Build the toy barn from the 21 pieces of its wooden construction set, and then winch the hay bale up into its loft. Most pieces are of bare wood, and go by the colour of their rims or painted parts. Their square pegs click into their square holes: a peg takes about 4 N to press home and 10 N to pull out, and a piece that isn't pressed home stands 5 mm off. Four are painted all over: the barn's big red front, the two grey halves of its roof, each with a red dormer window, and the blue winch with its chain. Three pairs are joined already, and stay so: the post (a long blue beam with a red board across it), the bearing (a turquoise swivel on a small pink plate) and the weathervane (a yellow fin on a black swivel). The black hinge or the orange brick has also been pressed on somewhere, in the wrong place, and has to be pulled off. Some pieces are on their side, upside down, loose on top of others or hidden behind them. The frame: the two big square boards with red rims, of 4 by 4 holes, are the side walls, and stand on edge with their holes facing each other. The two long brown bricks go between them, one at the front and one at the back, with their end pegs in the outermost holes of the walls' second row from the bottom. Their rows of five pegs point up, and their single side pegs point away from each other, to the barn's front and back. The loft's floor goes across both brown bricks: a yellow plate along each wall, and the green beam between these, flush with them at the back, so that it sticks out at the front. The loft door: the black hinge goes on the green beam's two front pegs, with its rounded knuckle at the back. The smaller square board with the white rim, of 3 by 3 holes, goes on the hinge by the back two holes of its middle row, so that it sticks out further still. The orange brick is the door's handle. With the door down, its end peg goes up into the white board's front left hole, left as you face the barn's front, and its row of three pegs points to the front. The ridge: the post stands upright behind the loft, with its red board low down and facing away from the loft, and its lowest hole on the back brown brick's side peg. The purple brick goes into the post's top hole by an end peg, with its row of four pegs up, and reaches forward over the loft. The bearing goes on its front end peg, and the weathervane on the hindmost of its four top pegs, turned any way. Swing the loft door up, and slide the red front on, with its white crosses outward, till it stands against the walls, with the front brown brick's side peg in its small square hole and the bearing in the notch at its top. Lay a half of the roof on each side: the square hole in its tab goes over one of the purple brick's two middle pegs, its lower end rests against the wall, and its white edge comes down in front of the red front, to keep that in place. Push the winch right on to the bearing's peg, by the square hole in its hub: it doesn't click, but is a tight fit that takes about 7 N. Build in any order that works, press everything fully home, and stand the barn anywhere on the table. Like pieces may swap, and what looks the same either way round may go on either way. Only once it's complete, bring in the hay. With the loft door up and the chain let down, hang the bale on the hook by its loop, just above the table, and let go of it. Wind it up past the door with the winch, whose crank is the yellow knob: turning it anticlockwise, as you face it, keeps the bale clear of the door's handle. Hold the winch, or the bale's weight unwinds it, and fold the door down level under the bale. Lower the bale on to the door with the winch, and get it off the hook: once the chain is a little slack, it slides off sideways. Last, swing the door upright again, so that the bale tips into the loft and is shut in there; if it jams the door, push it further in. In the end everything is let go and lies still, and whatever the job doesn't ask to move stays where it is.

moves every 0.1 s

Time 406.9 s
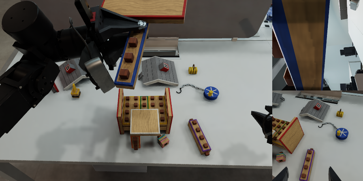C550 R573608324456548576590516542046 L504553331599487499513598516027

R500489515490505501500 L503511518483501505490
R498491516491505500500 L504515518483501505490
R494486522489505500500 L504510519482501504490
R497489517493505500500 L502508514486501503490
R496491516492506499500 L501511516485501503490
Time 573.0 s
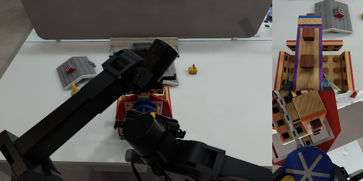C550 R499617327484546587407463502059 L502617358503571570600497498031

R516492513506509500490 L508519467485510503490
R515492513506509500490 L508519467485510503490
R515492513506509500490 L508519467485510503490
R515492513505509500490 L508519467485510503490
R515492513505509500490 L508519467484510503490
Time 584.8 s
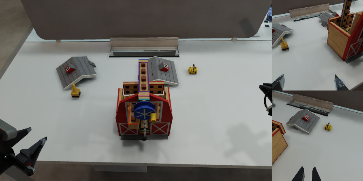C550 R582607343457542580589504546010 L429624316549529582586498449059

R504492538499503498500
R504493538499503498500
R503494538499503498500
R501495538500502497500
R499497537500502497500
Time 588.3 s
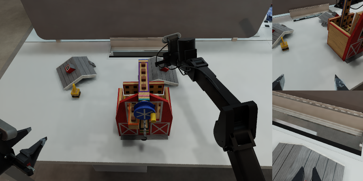C550 R527651428465548581592502538010 L429624316549529582586498449059

R498502505503503500500
R498501504503503500500
R498501503502503499500
R498500503502503499500
R499500503502502500500
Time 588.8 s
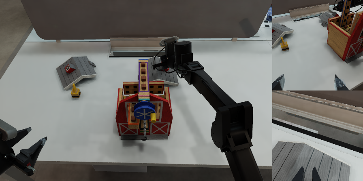C550 R525655429466547581593502538010 L429624316549529582586498449059

R499498503502502500500
R500497503502502500500
R500496502502502499500
R501493503503502499500
R502492503503502499500
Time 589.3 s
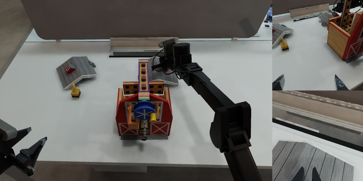C550 R524657429466547581593503538010 L429624316549529582586498449059

R503493503502502499500
R503493502502502499500
R502495501
R501496501
R500493501
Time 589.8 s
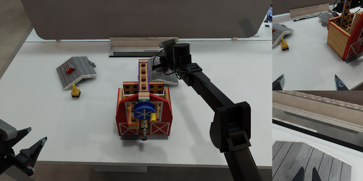C550 R525657429467547582593502536010 L429624316549529582586498449059

R500493501
R500495500
R500495500
R500497500
hold
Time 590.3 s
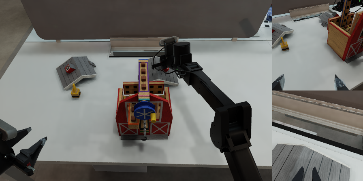C550 R525655429467546583593501536010 L429624316549529582586498449059

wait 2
R498508501
R497516501
R498515501
R500520499497500500500
R501520497496500500500
R501520497496500499500
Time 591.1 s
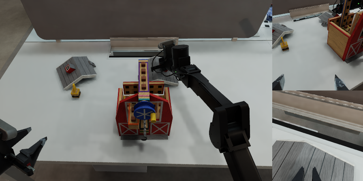C550 R524659429467546582593501536010 L429624316549529582586498449059

R501518497496500499500
R502517497496500499500
R502520496495500499500
R502522495495500499500
R502525494494500499500
R503524495494500498500
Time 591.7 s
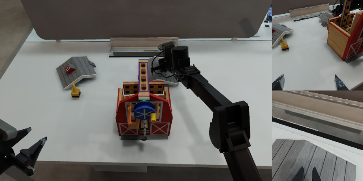C550 R524659429467546583593502536010 L429624316549529582586498449059

R504524495493500498500
R504523495493500498500
R503523495494500499500
R502523495494500499500
R502523495494500499500
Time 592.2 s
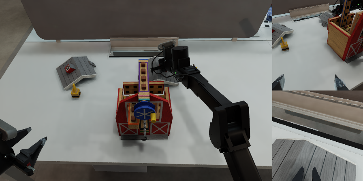C550 R524659429467546582593502536010 L429624316549529582586498449059

R502522494494500498500
R502521494494500498500
R502521495494500499500
R502522495494500499500
R502521495494500498500
R504517493494500498500
R506512491493500498500
R511514482488500496500
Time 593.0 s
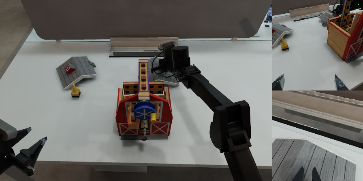C550 R525660428467548581593502536010 L429624316549529582586498449059

R516515475483500494500
R521515469481500494500
R526515466480500493500
R519514476486500495500
R518514477487500495500
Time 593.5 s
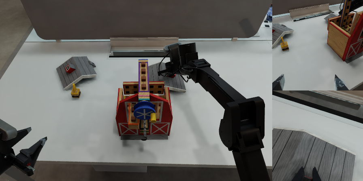C550 R532660417470565570593503537010 L429624316549529582586498449059

R518513476487501495500
R519514474486501495500
R514513482490501496500
R513513483490501496500
R513513483489501496500
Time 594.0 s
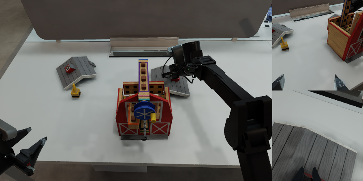C550 R536661411472573563593504537011 L429624316549529582586498449059

R514513482488501495500
R513514484489501496500
R512513486491501496500
R510513488492501496500
R511513487490501496500
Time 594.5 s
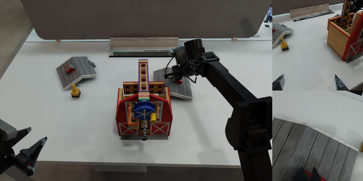C550 R538661407474579556593504537011 L429624316549529582586498449059

R511513487489501495500
R511513488489501495500
R509513490492501496500
R508513492494501497500
R508513493495501497500
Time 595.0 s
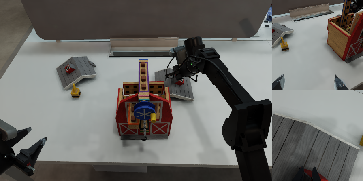C550 R539661406476582551593504537010 L429624316549529582586498449059

R507513493495501498500
R507513493495501498500
R507512494496501498500
R507512494496501498500
R507512494496501497500
R507512494495501497500
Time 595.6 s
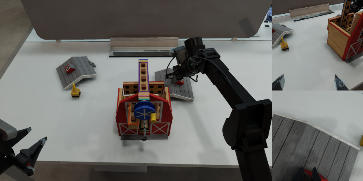C550 R539661406475582551593504537010 L429624316549529582586498449059

R507512494495502497500
R507511495496502498500
R507511495496502498500
R507512494496501498500
R511508496498502498500
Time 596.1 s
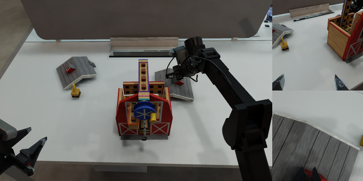C550 R539661406475582551593505538010 L429624316549529582586498449059

R515504498499503498500
R526505495497504497500
R536506491494505496500
R544507487495507496500
R548507485496507496500
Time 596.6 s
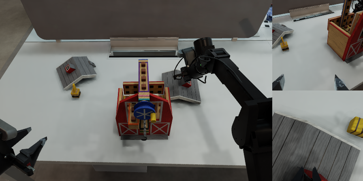C550 R549661402477584549594506534011 L429624316549529582586498449059

R536506490498506496500
R534506488499506496500
R536505483499506496500
R534505485498506497500
R533506482498507497500
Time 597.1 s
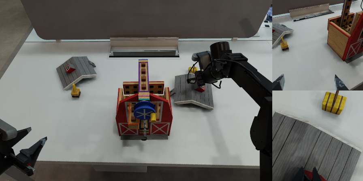C550 R561661395480584550596506528011 L429624316549529582586498449059

R532505476499507497500
R527505480499507497500
R524505476498507497500
R522505471499507497500
R521505465498508497500
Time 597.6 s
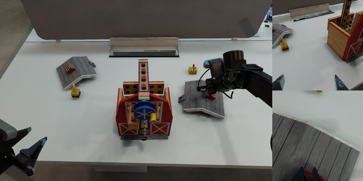C550 R571661384486584552598504521011 L429624316549529582586498449059

R516505465498507498500
R509506469497506499500
R505506472497505500500
R503506479497504500500
R501506483497503500500
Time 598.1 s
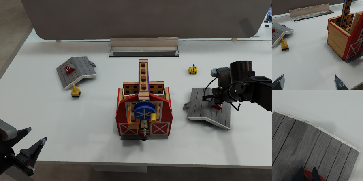C550 R574661373490584553599502514011 L429624316549529582586498449059

R500503490497502500500
R500500495497501500500
R500488492
R500476490
R499466482
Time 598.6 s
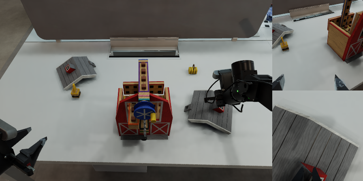C550 R575658367492588547599502512010 L429624316549529582586498449059

R497459478504500500500
R497471487504500500500
R498487498503500501500
R498495504503500501500
R498493506504500501500
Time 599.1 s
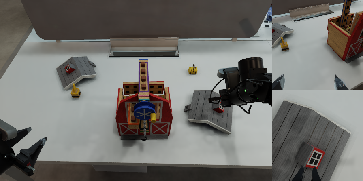C550 R575651361493588548599501512010 L429624316549529582586498449059

R498492506504500501500
R498492507504500501500
R498493506504500501500
R498494505503500501500
R498495503
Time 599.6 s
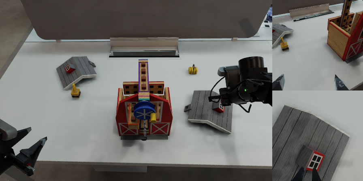C550 R575650363493586550599502511010 L429624316549529582586498449059

R498498501
hold
hold
hold
hold
R499501501497494497540
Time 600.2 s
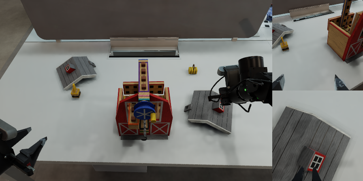C550 R574649363492586550599502512017 L429624316549529582586498449059

R499503502493488494540
R499505502490483492537
R500507500489482491518
R500505500490481491507
R501505499490481492500
